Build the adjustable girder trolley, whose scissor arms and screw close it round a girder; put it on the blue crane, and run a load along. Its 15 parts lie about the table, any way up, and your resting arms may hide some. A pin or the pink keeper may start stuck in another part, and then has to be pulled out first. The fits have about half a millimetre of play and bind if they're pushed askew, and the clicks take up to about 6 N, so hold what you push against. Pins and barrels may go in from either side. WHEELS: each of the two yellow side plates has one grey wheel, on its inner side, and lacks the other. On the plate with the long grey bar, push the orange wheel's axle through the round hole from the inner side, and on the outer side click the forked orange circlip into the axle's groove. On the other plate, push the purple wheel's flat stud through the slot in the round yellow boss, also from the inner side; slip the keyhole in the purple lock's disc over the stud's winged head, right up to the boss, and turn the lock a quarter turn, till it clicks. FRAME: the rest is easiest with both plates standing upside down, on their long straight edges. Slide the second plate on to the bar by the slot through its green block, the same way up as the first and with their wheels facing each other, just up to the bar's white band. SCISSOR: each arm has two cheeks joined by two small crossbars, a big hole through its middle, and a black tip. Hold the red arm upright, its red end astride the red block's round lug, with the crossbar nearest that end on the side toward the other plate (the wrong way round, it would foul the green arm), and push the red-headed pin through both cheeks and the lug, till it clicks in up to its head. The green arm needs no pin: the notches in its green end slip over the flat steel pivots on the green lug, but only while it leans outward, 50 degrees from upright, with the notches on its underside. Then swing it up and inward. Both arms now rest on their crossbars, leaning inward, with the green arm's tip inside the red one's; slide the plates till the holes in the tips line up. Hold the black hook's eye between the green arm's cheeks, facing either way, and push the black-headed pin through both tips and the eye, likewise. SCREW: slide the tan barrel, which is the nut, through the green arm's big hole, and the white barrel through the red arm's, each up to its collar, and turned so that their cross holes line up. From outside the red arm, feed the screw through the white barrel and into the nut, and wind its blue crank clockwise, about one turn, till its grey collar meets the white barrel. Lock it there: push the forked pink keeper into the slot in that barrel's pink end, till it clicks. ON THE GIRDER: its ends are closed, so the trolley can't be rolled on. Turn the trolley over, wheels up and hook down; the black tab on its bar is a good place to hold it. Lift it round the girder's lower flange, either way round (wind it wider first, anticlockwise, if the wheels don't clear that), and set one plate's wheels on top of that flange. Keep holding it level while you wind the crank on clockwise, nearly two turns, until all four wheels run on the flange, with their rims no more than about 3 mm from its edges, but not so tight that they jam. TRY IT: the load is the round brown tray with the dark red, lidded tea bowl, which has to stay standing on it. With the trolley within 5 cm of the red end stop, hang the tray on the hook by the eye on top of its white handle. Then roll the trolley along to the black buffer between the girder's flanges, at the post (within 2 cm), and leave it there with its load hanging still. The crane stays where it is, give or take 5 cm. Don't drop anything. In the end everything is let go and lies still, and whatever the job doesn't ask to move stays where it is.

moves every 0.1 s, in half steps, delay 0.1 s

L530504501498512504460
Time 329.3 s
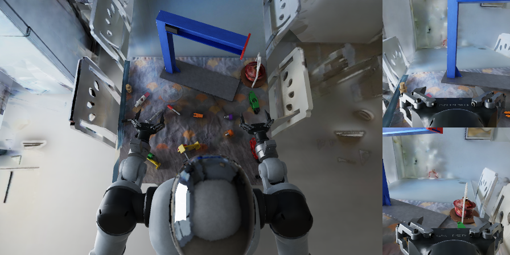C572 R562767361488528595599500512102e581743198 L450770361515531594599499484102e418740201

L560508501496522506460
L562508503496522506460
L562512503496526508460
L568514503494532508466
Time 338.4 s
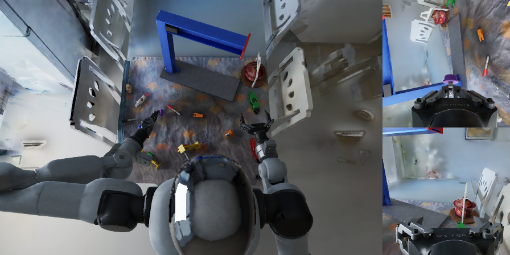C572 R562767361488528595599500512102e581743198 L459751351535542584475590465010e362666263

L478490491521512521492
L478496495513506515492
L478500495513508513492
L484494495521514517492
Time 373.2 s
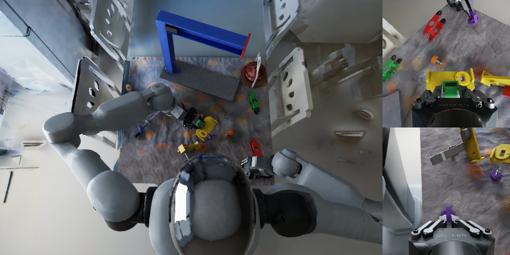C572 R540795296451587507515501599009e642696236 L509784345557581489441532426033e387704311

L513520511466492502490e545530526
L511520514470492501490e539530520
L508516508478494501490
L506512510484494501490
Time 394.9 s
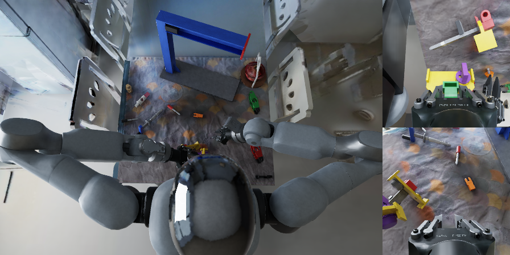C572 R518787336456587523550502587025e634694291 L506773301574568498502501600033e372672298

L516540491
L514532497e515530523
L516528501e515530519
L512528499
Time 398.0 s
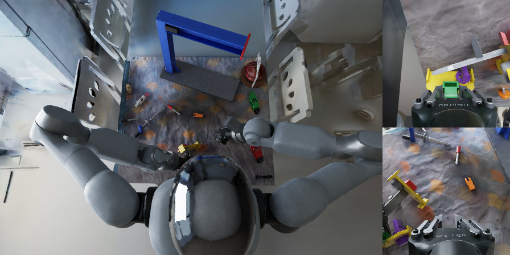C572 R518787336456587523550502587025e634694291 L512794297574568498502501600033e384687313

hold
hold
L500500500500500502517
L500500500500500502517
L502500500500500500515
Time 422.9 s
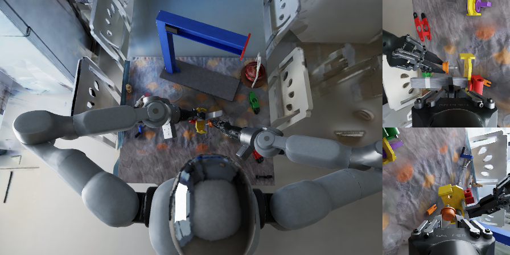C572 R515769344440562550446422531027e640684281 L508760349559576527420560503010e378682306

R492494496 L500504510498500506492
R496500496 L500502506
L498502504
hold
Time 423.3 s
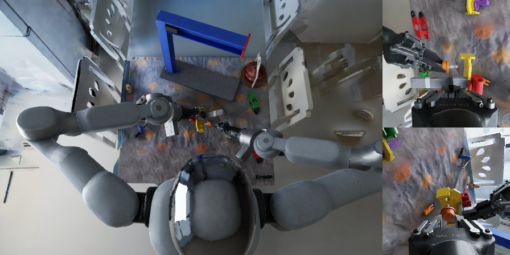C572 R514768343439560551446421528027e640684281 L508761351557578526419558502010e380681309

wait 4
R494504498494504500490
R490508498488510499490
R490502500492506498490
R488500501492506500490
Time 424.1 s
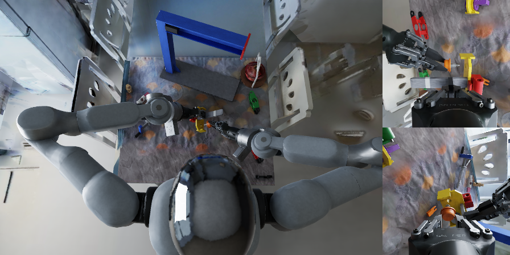C572 R513769343441564550446423535027e638685284 L508761351556578526418558502010e380681309

R490506500488510501490
R488502501492506500490
R492500500
hold
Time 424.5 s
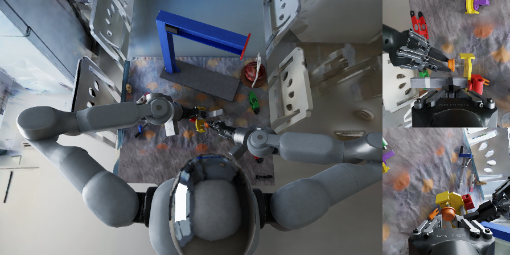C572 R511770343443567548448425542027e637686288 L508761351556578526418558502010e380681309

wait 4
R498500502
R496502502
R496504502
R496506502
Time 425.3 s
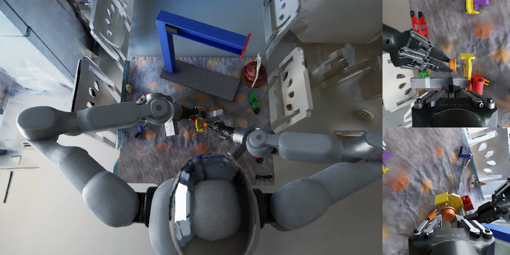C572 R510770343443567548448425542027e636686289 L508761351556578526418558502010e380681309

R494506502
R492506500
R492506500
R496504500e500512498
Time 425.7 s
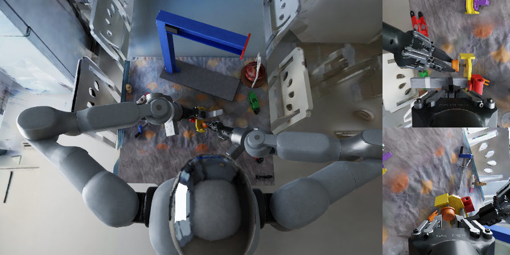C572 R509771343443567549448425542027e635687291 L508761351556579526418558502010e380681309

Re502510494
hold
hold
hold
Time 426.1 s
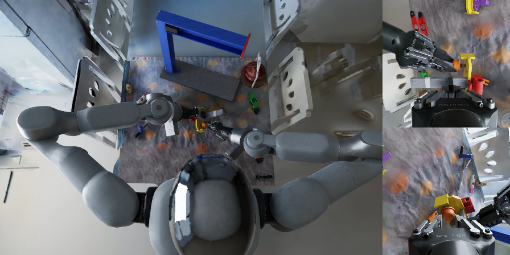C572 R508771343443567549448425542027e635689291 L508761351556579526418558502010e380681309

R494504500
R490508500500498502490
R492506500
R492506500
R490508500
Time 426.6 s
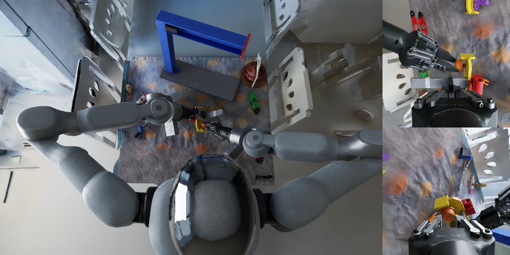C572 R507772343442566548449425542027e634690292 L508761351556579526418558502010e380681309

R492506500
R494506500
R492506500e498518500
R494504500e498516496
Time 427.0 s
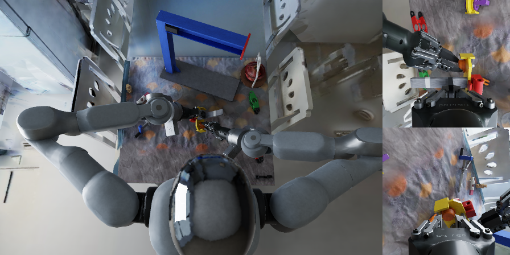C572 R506774343442566548449425542027e633691293 L508761351556579526418558502010e380681309

hold
hold
hold
R500500498498500500514
R500500498498500500506
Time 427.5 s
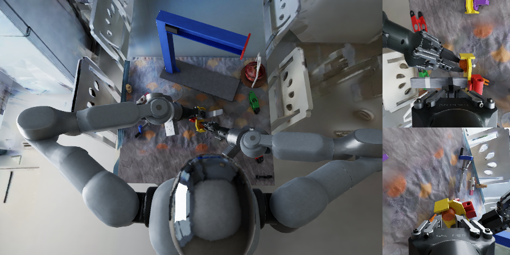C572 R505774343442566548449425542027e633693293 L508761351556579526418558502010e380681309

hold
hold
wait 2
R523474483
R546446464
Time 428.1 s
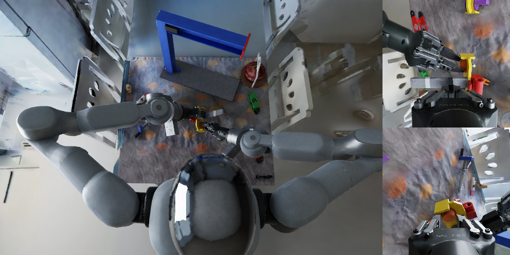C572 R506773342442567547449425542033e634692292 L508761351556578526419558502010e380681309

R533460472
R508486490
hold
hold
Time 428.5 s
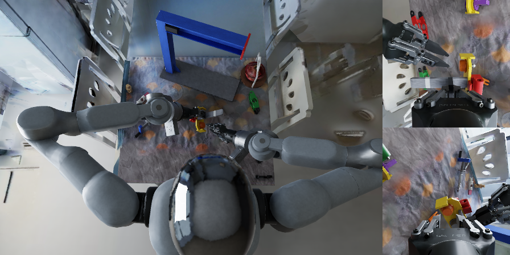C572 R511767338442566548449425542033e638688283 L508761351556578526418558502010e379681308

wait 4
L472490493504508502492
L445480486506516506492
L433478487506518506492
L439482483508526508492
L439488483510532510492
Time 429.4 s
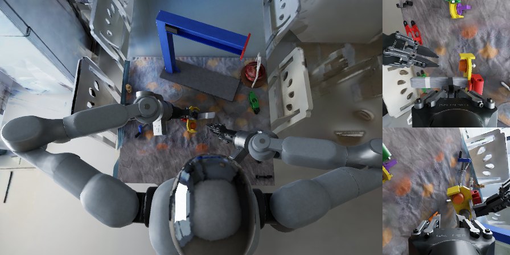C572 R511767338442566548449425542033e638688283 L498757348556579522417554515010e373678299

L451494484510534510492
L459500486511532512492
L469504489511532512492
L475506489510532510492
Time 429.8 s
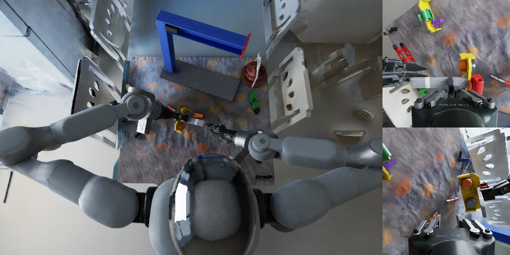C572 R511767338442566548449425542033e638688283 L489756344555582515421545541010e368676291

L480508491510532510492
L484510491511532512492
L490514490511534512492
L489518488511534512492
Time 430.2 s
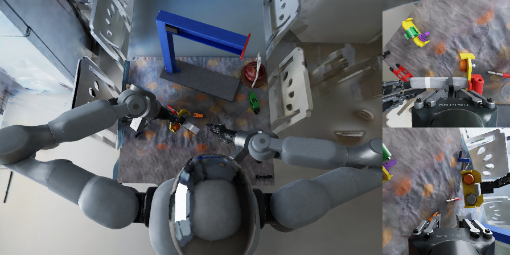C572 R511767338442566548449425542033e638688283 L486757342551585509431535563010e369673292

L491522488511534512492
L497524488509534512492e528456535
L503528488509534512492e532460543
L506530492511532512492
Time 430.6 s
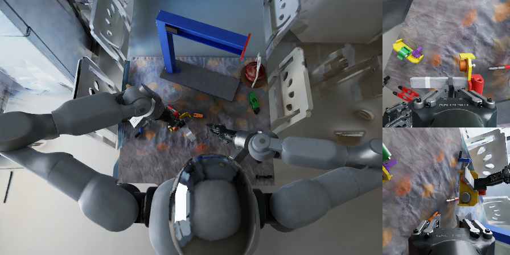C572 R511767338442566548449425542033e638688283 L486761339546589503448524582010e374662299

L511534487511532512492
L519536487511534512492
L525542483509534512492e567456565
L529546485509534512492e581450570
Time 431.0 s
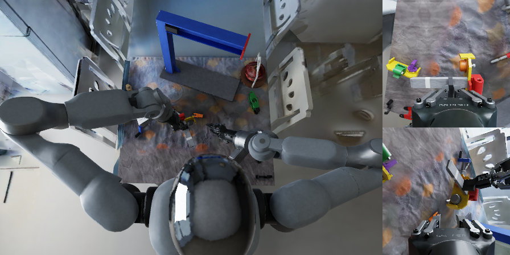C572 R511767338442566548449425542033e638688283 L490768336539592501469512594010e383658309

L530552491511532514492
L538554492508528510492
L532544491504520508492e580480552
L528534497504512504492e578472541
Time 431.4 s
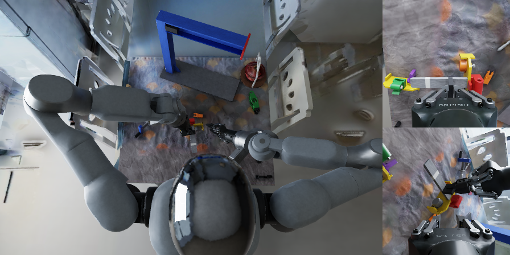C572 R511767338442566548449425542033e638688283 L497778333532595499490505599010e399653322

L520530501504510504492
L516528499502506504492
L516522499502504504492e551490522
L516516499502504502492e553482518
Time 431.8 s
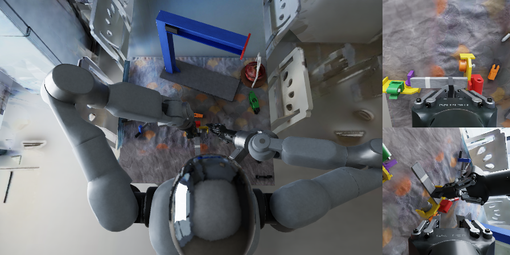C572 R511767338442566548449425542033e638688283 L503783332530595499497502600010e411650328

L508514504502504502492
L504514504502502502492
L506514500500502502492
L508514498500504502492e536490508
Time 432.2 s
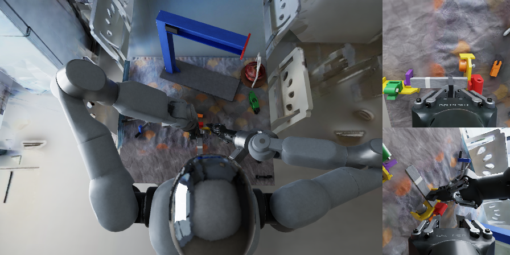C572 R511767338442566548449425542033e638688283 L505786332529596499500501600010e418648331

L510512502e538488508
L500508504
L496506506
L496504502
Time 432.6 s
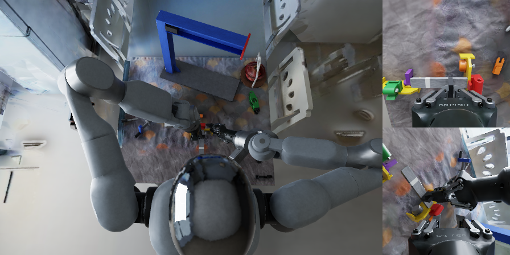C572 R511767338442566548449425542033e638688283 L507787332529596499502501600010e423647332

L498502502
L498504502
L496504502
L496502500
L496502500
L496502500
L496502500
L496502500
L496502500
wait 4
L500508500
L500514500
L500514500
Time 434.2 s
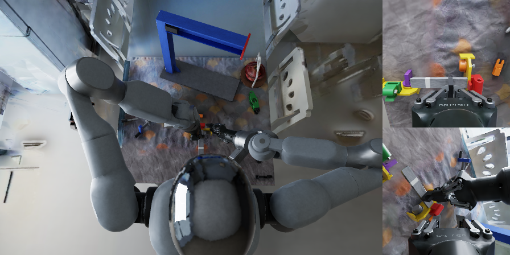C572 R511767338442566548449425542033e638688283 L506789332528596499501501600010e423648333

L500512502
L502514502
L502512502
L502506502
